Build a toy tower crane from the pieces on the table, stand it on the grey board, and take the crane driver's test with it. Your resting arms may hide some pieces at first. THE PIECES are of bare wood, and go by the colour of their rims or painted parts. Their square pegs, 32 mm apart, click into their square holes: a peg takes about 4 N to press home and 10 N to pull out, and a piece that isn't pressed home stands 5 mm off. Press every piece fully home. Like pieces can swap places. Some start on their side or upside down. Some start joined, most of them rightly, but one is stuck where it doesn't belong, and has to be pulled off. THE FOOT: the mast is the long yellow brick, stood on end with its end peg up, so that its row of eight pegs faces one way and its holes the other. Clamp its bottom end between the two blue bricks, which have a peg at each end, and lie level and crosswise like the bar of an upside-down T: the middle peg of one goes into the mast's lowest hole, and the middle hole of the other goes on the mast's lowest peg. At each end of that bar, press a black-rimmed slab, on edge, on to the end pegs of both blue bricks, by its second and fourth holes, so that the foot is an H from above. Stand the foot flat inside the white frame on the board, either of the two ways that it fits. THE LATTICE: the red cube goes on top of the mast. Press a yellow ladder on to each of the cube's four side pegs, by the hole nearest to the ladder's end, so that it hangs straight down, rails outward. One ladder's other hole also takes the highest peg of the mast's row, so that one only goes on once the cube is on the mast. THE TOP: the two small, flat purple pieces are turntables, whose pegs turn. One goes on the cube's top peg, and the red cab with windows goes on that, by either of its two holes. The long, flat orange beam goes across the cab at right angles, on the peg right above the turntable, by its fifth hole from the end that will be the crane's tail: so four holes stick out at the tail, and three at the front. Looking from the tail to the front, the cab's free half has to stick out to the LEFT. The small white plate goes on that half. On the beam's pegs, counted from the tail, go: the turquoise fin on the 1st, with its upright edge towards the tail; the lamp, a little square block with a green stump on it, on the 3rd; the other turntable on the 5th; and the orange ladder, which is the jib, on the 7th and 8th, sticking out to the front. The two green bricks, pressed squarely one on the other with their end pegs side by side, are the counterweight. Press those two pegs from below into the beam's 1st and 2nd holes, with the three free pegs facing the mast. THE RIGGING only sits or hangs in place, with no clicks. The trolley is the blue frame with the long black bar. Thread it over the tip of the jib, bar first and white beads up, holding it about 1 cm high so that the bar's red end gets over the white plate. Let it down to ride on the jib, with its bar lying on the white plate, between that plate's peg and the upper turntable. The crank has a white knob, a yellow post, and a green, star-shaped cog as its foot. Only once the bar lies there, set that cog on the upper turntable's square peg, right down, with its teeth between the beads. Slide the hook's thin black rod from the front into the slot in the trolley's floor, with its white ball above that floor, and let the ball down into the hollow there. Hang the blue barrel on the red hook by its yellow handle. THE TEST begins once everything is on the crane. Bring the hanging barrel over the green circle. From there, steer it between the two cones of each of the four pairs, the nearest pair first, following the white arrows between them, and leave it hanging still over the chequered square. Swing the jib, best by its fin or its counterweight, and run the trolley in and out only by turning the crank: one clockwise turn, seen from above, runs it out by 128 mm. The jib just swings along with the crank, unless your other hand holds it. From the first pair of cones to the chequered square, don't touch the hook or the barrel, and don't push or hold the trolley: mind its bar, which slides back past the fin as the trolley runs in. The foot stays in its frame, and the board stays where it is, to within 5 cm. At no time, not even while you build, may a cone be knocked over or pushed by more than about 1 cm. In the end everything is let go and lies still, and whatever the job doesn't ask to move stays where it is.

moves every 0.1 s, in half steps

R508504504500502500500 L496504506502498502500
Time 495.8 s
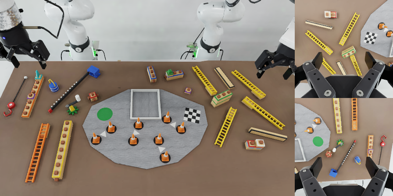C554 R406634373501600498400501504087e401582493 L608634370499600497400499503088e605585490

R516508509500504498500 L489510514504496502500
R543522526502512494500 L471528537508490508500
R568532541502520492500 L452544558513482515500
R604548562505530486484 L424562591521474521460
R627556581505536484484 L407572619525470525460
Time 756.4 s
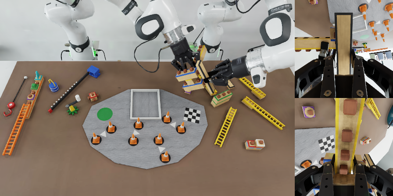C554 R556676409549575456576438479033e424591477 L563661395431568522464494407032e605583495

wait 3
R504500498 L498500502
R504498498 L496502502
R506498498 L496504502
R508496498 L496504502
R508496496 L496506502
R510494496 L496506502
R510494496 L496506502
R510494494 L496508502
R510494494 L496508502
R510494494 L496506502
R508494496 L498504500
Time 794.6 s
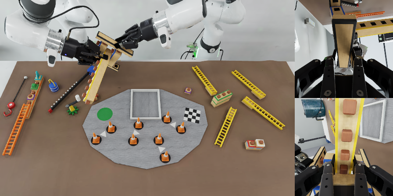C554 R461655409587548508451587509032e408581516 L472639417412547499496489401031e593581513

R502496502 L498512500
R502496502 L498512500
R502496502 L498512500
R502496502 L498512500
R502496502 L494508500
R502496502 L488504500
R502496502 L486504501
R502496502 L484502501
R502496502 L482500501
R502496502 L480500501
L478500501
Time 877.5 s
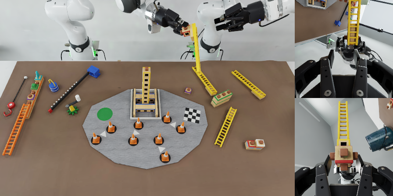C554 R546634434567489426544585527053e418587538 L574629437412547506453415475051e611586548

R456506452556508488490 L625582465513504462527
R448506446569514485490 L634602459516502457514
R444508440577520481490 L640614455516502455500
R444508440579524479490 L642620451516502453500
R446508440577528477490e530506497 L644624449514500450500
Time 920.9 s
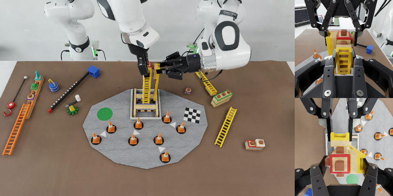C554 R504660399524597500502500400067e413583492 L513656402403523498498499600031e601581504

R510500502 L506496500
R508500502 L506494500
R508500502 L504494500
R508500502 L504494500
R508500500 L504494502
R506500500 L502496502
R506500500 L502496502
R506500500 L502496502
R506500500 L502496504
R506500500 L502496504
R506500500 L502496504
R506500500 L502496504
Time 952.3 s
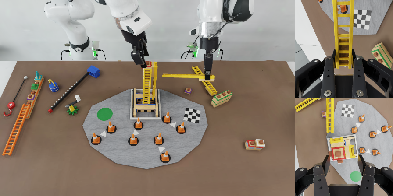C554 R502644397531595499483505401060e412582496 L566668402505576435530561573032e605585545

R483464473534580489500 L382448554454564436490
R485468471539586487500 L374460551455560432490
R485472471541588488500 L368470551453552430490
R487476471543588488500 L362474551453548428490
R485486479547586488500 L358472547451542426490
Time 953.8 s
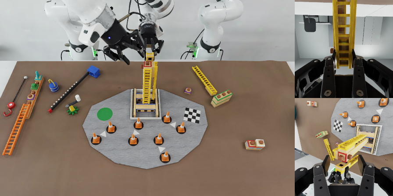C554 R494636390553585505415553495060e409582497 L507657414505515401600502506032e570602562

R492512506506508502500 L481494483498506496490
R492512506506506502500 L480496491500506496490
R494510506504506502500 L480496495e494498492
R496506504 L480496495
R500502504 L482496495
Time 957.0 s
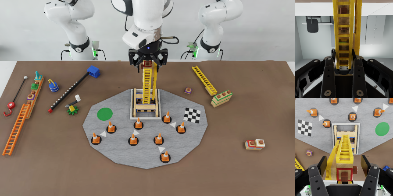C554 R505656394503600501400503498071e418588479 L504656413503515401600500503032e568602560

R497524486498502506500
R497518486498500506472
R497516486498500506472
R497516486498500506466
R497516486498500506481
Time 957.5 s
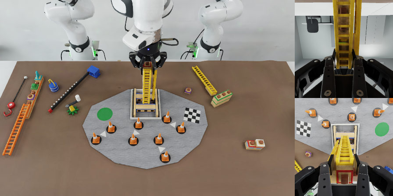C554 R504657394502600500400502499039e419588479 L504656413503515401600500503032e568602560

R498514488498500504490
R502508492
R504502494
R502496496
R502496496
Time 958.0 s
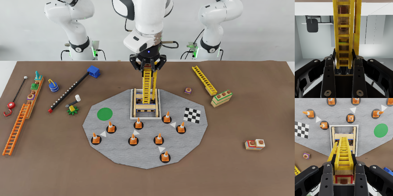C554 R504659393500600500400500499033e419589478 L504656413503515401600500503032e568602560

R502496496
R500496496
R500496496
R500496496
R502496498
R502496498
R500498500
R500498500
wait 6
R500498500500500500467
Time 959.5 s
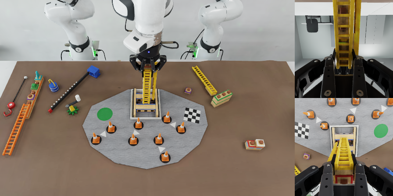C554 R504659392500600500400500499033e419589478 L504656413503515401600499503032e568602560

R500498500500500500467
R500498500500500500467
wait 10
L500502500
L500502498
L500504494
L500504492
L500504488
L499504486
L499504484
L499504484
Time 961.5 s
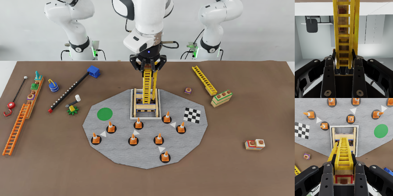C554 R504659392500600499400500499032e419589478 L505656412504515401600499503032e568602560

L497504484
L495504484
L491504486
L489506486
L490506488504504504490
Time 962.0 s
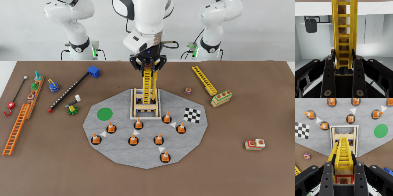C554 R504659392500600500400500499032e419589478 L506656411504515401600498504032e568602560

L492508488506504504490
L488510490508504504490
L486512489510504504490
L488516490502504504490
L492516490496502502490
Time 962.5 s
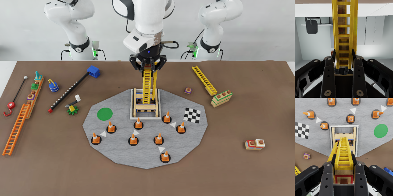C554 R504659392500600500400500499032e419589478 L506657411504516401600498503032e568602559

L490516488492502502490
L488518488488502504490
L490512490496502504490
L494504492502500502490
L494496490498500502490
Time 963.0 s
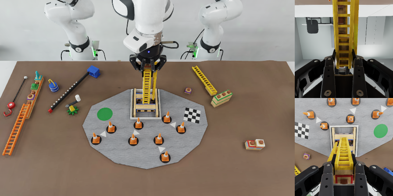C554 R504659392500600500400500499032e419589478 L505660410503516401600499503032e566602558

L492496490496500502490
L492498490492500502490
L492498488490500502490
L492496488490500502490
L492494488490500502490
L492492488490500502490
L492490488490500502490
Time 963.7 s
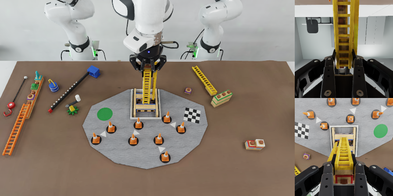C554 R504659392500600500400500499032e419589478 L505661410503515401600499503032e565603558

L492490488490500502490
L494490490492500500490
R502500504 L494492492494502500490
R504502506 L496492494
R504502508 L496492496
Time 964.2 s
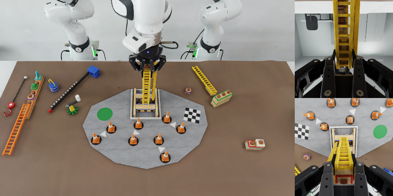C554 R504658391500600499400500499032e419589478 L505661409503511401600499503032e562606560

R504502508 L496492498
R504502508 L496494498
R504502508 L498494498
R504502508 L498494498
R504504508 L496490504504504502490
R504502508 L496488510506508502490
R504502508 L495482516506514502490
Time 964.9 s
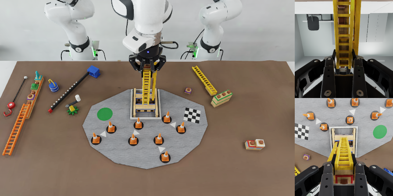C554 R504658391500600499400500499032e419589478 L504660409500512401600499500032e562607560

R506504508 L499478522508516502490
R504504508 L505476522506516502490
R502504506 L509476520504516502490
R502504504 L509478516502512502490
L514488513502508502490
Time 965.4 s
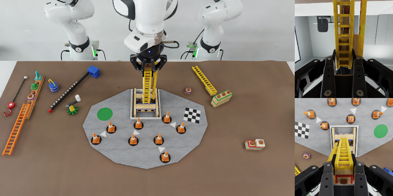C554 R505659392500600499400500498032e419589478 L503656410490515402599500490032e565606562

L514498511
L512504508
L512506504
L512506502
L512506500
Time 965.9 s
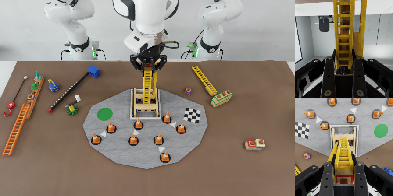C554 R505659392500600500400500499032e419589478 L503655410488515402599500488032e565606562

L512506498
L510506496
L508506494
L508504494
L508506494
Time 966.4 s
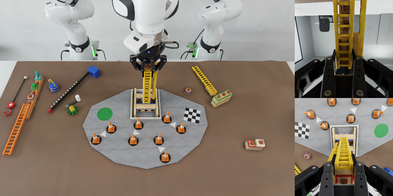C554 R504659392501600500400501499032e419589478 L503655410488515402599500488032e564606562

L508506494
L508506496
L508506496
L508506496
L508506496
L508506496
L508506496
L508506496
L510506496
L512508496
L516508499
L518510499
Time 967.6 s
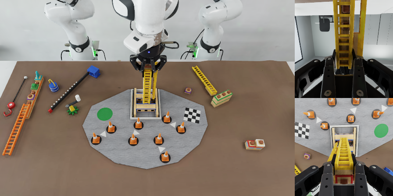C554 R505659392501600500400501499032e419589478 L503655410488514402599500488032e564606562

L520510499
L522512499
L524512499
L526514497
L524514497
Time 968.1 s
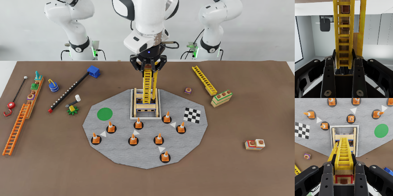C554 R505659392501600500400501499032e419589478 L504655410487514402599500487032e564606562

L524514497
L522512497
L522512497
L522512497
L522512497
L522512497
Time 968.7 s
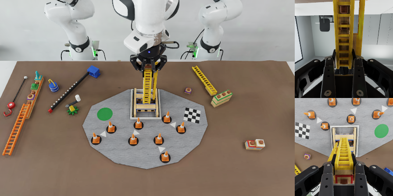C554 R505659392501600500400501499032e419589478 L505656409488514402599500487032e564606562

R496500502 L518510501
R496498502 L518510501
R496498502 L518510501
R496498502 L514512501
R496498502 L510514500
R496498502 L506514500506498500490
R496498502 L502516500508498500490
R496498502 L500518500508496500490
L498520500508494500490
L496522500504492500490
L496524498500492500490
L498524498496492500490
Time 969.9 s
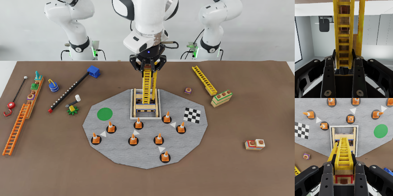C554 R504659392500600499400500499032e419589478 L504657409489514402599500488032e564606561

L498522496496492502490
L500516498498492504490
L500516500500492502490
L502516502502492502490
L502514502502494502490
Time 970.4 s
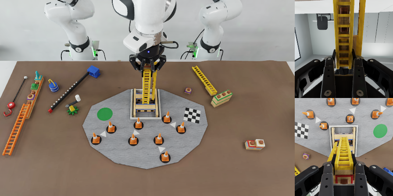C554 R504659392500600499400500499032e419589478 L504657409490512401600500490032e562607562

L502514502502494500490
L502514502502494500490
L502514502502494500490
L502514502504494500490
L502514504504494500490
L502514504
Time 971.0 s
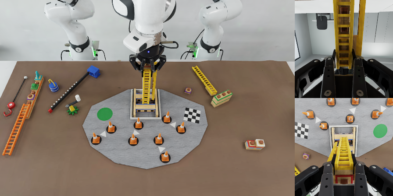C554 R504659392500600499400500499032e419589478 L503657408491511401600500491032e562608562

R504498500 L502514502500492500490
R504498502 L502512500496492500490
R504498502 L502510498492490504490
R502498504 L500508496492488506490
R502498504 L502506494490488500490
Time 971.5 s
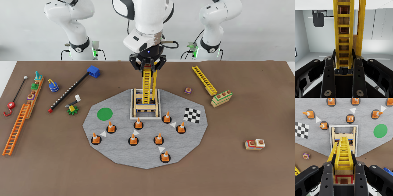C554 R504659392500600499400500498032e419589478 L504657408495507400600500495032e560609562

R502500504 L502506494490488494490
R502500506 L502504494490488494490
R502500508 L504502494490488494490
R504500508 L504502494492490502490
R504500508 L504502494496492508490
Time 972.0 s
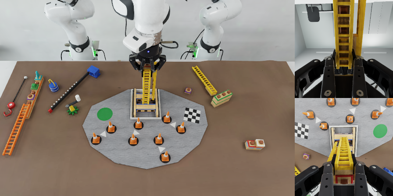C554 R504659392500600499400500499032e419589478 L503657407500500400600498500032e558612562

R504500508 L504502496498494506490
R504500508 L506502496500494502490
R504500508 L506502496
R504500508 L504502496
R504502508 L504504496
R504502508 L504504496
R504502508 L504504496
R504502508 L504504496
R504502508 L506504496
R504502508 L506504496
R503502514 L506502492
R503502518 L509502486502498502490
R505502522 L509502482
R505502526 L511502476500498502490
R503504530 L509502474500494502490
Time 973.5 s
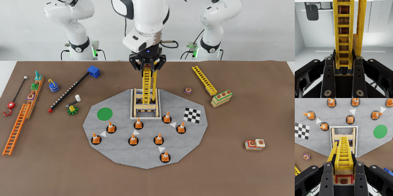C554 R504658392500600499400500499032e419589479 L503657407500498400600499500032e557613563

R503504536 L511504470502492500490
R503504538 L511504470506490500490
R504506542 L513504468508490500490
R506506544 L515504471510494502490
R506506544 L515504473510498502490
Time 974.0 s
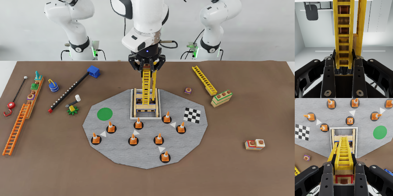C554 R503658391501600498400501499032e419588479 L503656406501498400600498501032e556613562

R506506544 L515504473508500502490
R506506544 L515504473508502502490
R504506540 L515504475504500502490
R506506542 L513506476502498502490
R506506542 L515506477504496502490
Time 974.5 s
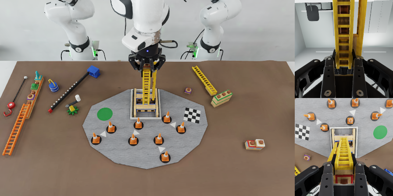C554 R503658391501600498400501499032e418588479 L503656406500499400600498500032e556613562

R506506542 L515506477504494502490
R506506542 L515506477504494502490
R506506542 L515506477504494502490
R506506542 L515504477504494502490
R506506542 L515506477504494502490
R506506542 L515506477504494502490
R506506542 L515506477504494502490
R506506542 L515506477504494502490
R506506542 L515506477504494502490
R507504534 L513506484504494502490
R505504526 L510506492504494502490
R505504516 L510506500504494502490
R506504508 L508506508504494502490
R506504502 L507506514504494502490
R506504494 L507506522504494502490
R506504492 L507506520
R508506490 L507508518
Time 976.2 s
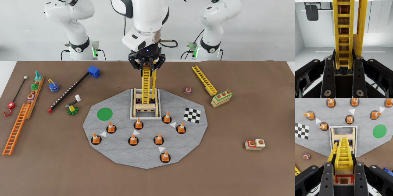C554 R503658392500600498400500499032e419588479 L503656406501499400600498501032e556613562

R508506488 L509510516
R508508488 L509510516
R508508488 L509510516
R508508488 L509510516
R509508486 L509512514
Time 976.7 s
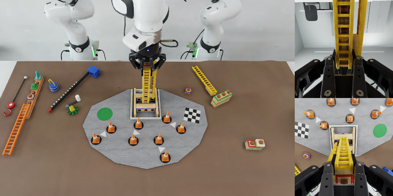C554 R504658393500600500400500498032e419589479 L503656407502499400600499502032e557613563

R505506484 L508510512
R503504482 L504508510
R499504480 L500506508
R497504480 L500506508
R497504480 L500506508
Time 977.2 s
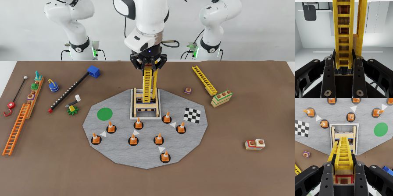C554 R505658393500600501400500498032e420589477 L504656407503499400600499503032e557613563

R497504480 L500506508
R497504484 L500508504
R496506488 L498508500
R496506490 L498510498
R496506492 L498510496
R496506492 L498510496502502498523
R496506492 L498510496502502498523
R496506492496502498522 L498510496502502498523
R496506494496502498522 L498508496502502498517
